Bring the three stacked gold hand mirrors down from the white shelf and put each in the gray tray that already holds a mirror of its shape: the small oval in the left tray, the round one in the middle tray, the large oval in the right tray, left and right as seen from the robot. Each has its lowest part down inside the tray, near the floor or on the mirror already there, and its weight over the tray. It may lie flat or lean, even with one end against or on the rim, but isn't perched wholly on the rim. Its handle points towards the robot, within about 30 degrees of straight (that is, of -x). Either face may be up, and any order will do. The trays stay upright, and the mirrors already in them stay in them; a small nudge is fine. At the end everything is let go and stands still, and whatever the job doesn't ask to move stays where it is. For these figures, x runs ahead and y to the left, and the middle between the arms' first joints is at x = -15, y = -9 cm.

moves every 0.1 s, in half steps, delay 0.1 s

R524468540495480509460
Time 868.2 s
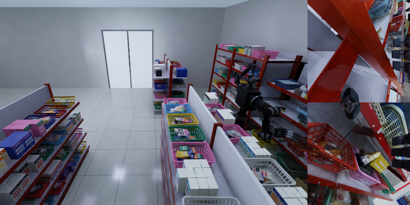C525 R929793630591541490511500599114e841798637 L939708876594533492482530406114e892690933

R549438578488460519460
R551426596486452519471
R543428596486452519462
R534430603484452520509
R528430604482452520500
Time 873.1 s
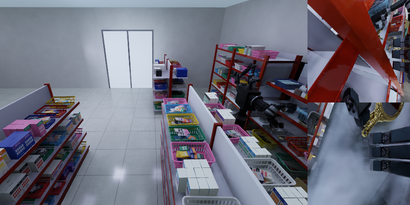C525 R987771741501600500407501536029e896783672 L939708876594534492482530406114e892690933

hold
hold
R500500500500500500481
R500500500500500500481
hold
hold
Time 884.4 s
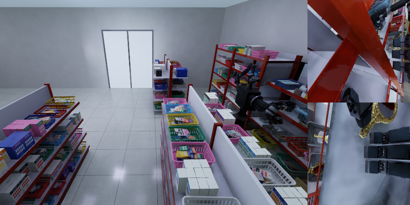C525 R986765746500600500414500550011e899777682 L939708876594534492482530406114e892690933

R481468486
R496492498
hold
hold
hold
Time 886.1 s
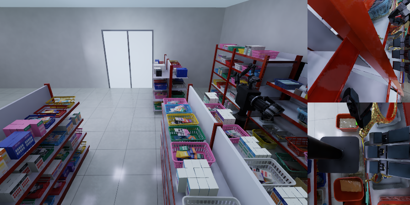C525 R935773743453583528444447564011e882774700 L939708876594534492482530406114e892690933

R519578466498550498500e509526465
R527570469500550498500
R526566477502550500500
R519564486504548504500
R512560495509546507500e499490512
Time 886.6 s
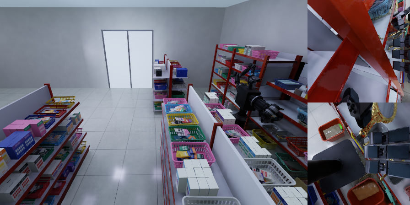C525 R940793736470582549480444581011e880779696 L939708876594534492482530406114e892690933

R501556506513544515500e506482518
R493554513516542521500
R482552522520540524500
R477552528523538526500
R473552533525534526500
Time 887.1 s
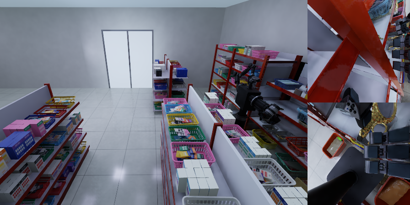C525 R939808739482569570522433571011e878774702 L939708876594534492482530406114e892690933

R469552533525532528500e507488507
R467566531523528526500
R465580529520524524500
R471582517511512515500
R482576506
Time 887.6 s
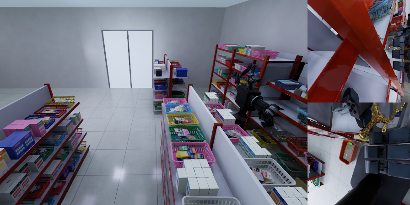C525 R932825747490550586552429548011e877772704 L939708876594534492482530406114e892690933

R496558500
R506542499e484500505
R514528499e491494509
R514520499
R508510499
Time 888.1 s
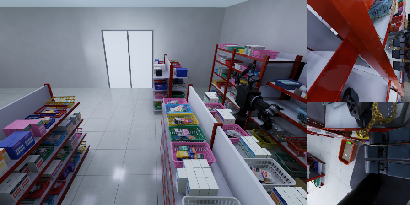C525 R932837747489550586554430547011e874774704 L939708876594534492482530406114e892690933

hold
hold
hold
R500500500500500500517
R500500500500500500517
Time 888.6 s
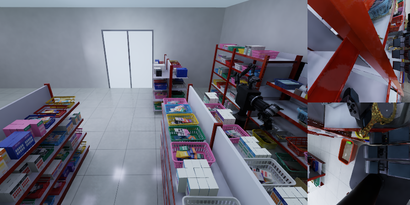C525 R932838747489550586553430547017e874774704 L939708876594534492482530406114e892690933

hold
hold
hold
hold
hold
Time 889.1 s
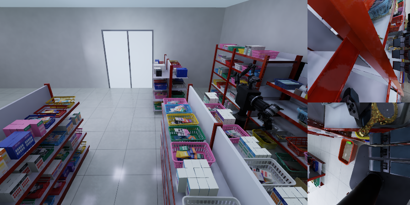C525 R932838747489550586553430547027e874774704 L939708876594534492482530406114e892690933

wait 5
R496490496500500500510 L468496475492482521460
R491480495500500500510 L435492448484466542460
R500500500 L500500500500500500470
R500500500 L500500500500500500462
R498494500 L479506492498484516509
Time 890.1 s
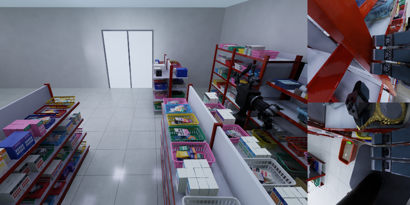C525 R932837747489550586553430547036e874774704 L935708872592539494483526405034e890689933

R500496500 L486506499496474522500
L500500500499494506500
hold
hold
hold
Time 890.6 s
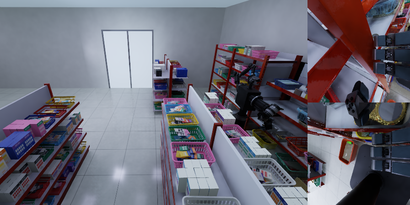C525 R932836747489549586553430547037e873774704 L933709872588547502490523403037e890689933

hold
R481464486500496498540 L481498492497494506500
R463426469498494498540 L462496485495490514500
R467430467487474489540 L437488472492484523500
R477446472480454482537 L418484463491478529500
R486462477478448478520 L413476452488476539500
